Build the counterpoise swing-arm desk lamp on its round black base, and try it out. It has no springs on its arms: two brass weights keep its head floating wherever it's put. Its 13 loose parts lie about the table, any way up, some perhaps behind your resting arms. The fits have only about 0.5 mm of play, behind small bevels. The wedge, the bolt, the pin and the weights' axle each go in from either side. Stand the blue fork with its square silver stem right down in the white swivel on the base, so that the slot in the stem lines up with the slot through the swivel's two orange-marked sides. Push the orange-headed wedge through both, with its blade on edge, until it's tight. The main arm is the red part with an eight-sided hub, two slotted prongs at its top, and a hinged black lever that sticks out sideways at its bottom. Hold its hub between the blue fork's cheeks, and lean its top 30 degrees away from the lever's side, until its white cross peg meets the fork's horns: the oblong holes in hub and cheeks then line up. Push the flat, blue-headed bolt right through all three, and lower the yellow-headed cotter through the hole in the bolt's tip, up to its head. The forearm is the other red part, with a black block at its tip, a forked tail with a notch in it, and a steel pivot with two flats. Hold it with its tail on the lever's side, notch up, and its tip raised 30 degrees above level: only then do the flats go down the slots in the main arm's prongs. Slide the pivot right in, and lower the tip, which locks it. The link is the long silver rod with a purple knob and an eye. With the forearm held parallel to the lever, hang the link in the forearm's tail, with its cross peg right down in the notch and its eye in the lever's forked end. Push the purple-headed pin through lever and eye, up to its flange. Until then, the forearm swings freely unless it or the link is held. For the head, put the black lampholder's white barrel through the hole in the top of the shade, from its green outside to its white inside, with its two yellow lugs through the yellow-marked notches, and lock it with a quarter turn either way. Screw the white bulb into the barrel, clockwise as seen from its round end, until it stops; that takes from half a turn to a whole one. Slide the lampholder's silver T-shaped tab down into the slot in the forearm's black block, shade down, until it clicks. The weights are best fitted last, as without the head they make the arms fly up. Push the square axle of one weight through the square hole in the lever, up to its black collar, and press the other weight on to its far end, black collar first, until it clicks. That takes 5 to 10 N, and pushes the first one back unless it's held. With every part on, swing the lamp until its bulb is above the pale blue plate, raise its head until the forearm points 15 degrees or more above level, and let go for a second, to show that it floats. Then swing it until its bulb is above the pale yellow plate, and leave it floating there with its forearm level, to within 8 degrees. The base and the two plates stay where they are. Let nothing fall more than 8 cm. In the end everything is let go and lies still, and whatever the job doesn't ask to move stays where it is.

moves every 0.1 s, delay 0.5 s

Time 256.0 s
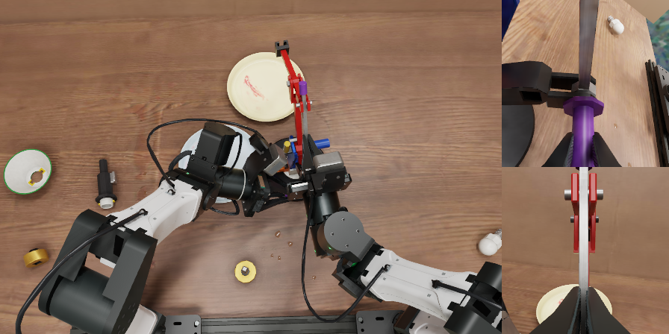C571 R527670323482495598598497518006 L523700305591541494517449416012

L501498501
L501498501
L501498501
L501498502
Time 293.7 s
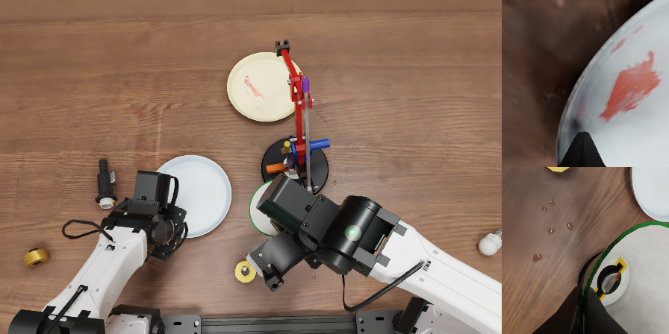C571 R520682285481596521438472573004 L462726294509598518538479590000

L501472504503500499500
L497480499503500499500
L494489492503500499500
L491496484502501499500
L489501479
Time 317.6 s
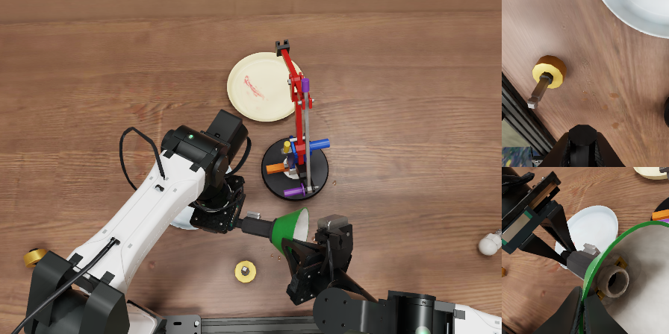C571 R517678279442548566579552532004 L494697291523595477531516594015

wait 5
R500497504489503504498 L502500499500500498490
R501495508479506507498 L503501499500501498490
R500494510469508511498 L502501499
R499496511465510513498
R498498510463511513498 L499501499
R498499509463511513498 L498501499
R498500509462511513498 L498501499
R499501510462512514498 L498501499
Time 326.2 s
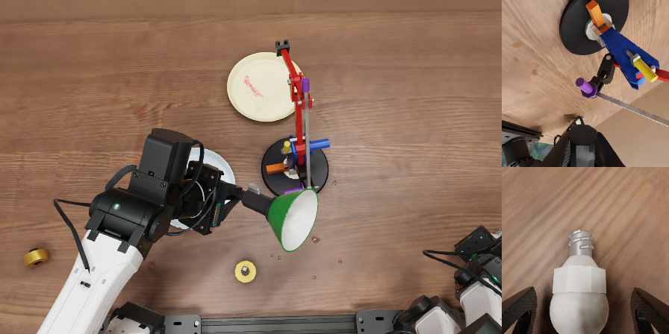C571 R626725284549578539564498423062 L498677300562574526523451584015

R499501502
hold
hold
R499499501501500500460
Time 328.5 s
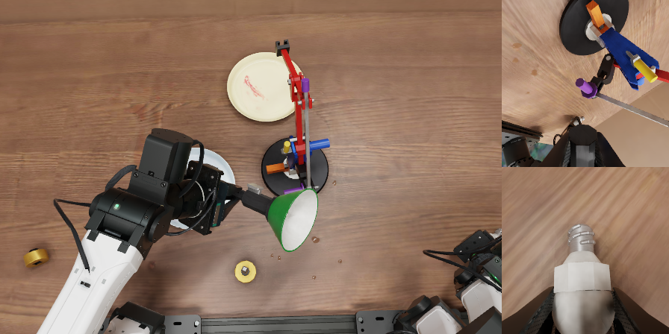C571 R625725283548579539564500423036 L498677300562574526523451584015

R455430512495463491490
R451433509494461490490
R454436508496462489490
R457441506497465488490
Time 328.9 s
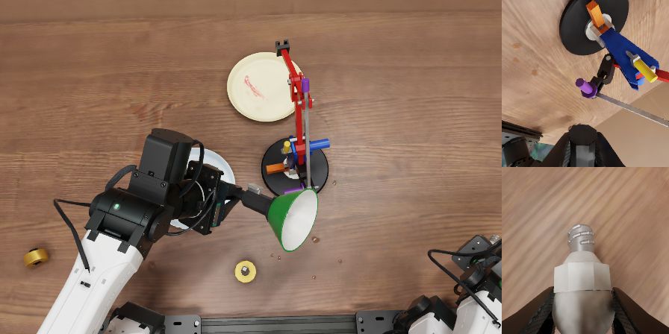C571 R617713279541584536569497428036 L498677300562574526523451584015

R462450504497470488490
R467457504498475488490
R471463504499481489490
R471465505500483489490
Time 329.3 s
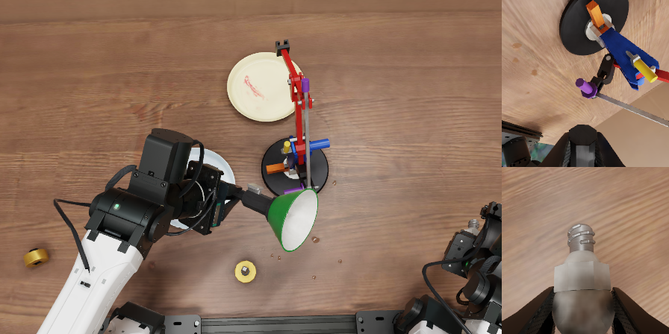C571 R597690281524586545595489470036 L498677300562574526523451584015

R468464506502482489490
R464463508503480490490
R453462508504474489490
R444462507505468488490
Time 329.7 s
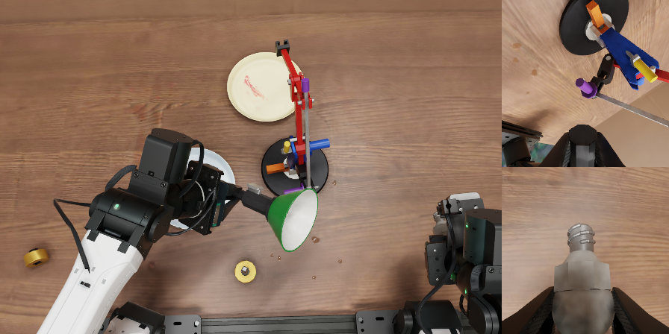C571 R580677280512587547597479514036 L498677300562574526523451584015

R441466507507466488490
R444470506508466490490
R450475505508468490490
R453478504508468490490
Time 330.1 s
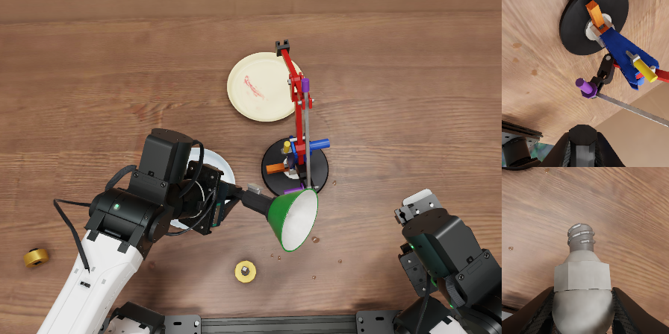C571 R568669279507589546586471543036 L498677300562574526523451584015

R454485505508469491490
R454490506508470491490
R463496510507479493490
R469500514506488495490
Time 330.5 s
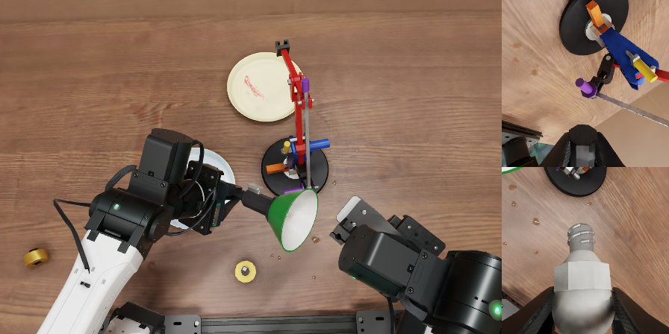C571 R549661279498588548558462572036 L498677300562574526523451584015

R481499511505494497490
R490497508504498499490
R495494506504499500490
R496493506504500501490
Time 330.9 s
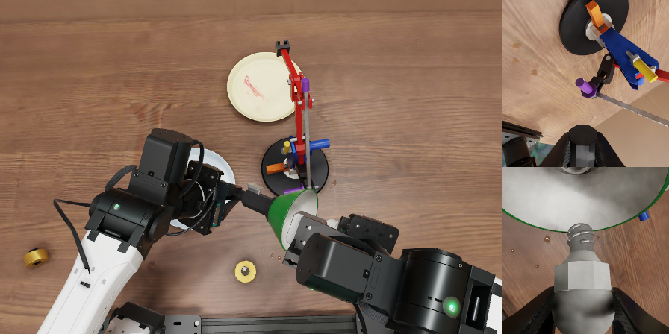C571 R533659279490587549527455585036 L498677300562574526523451584015

R496493506504500501490
R496493506504501501490
R496494505504501501490
R497496504
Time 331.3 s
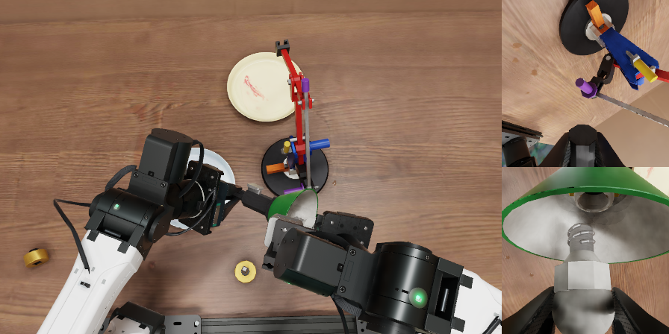C571 R529660281490587549521454586036 L498677300562574526523451584015

R499498502
R499498501
hold
hold
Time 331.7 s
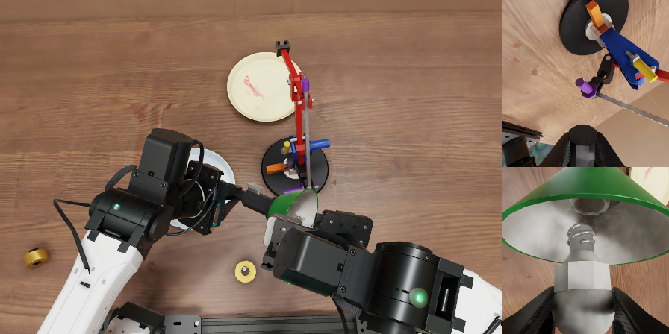C571 R528659282489585551521452585036 L498677300562574526523451584015

hold
hold
R495503499502500504490
R491505498504501506490
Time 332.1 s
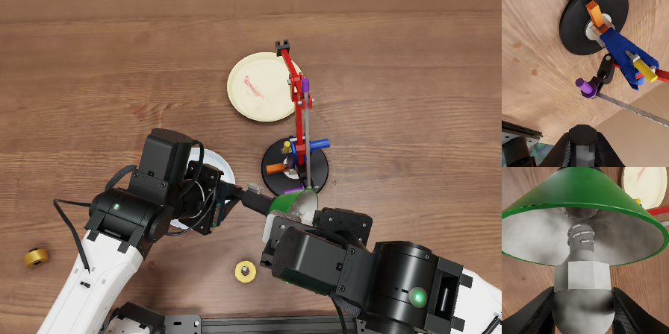C571 R528659283489584553521450584036 L498677300562574526523451584015

R496507497503501504490
R505509498
R507507499
R507506499
R507507499
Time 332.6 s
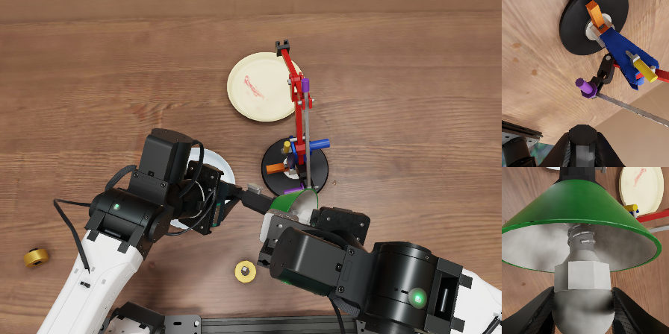C571 R525658283484582555524449583036 L498677300562574526523451584015

R506507498
R505505499
R503503499
R502502499
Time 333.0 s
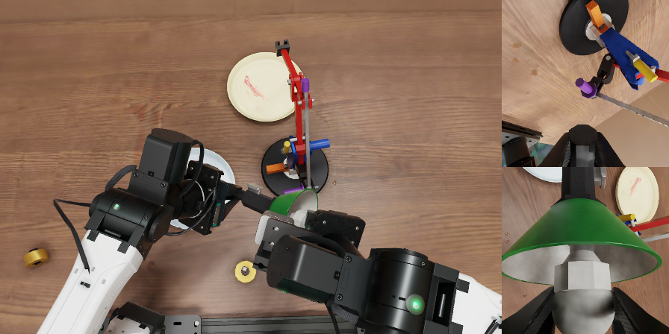C571 R524658283484581556526449582036 L498677300562574526523451584015

hold
hold
hold
R500501501
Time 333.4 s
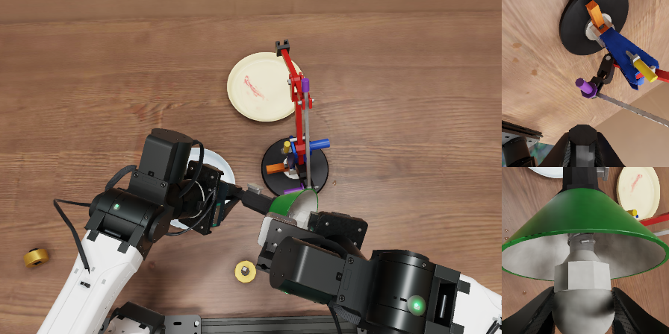C571 R526660282485582556525449582036 L498677300562574526523451584015

R501502503
R500502503
R500501503
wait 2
R501500502
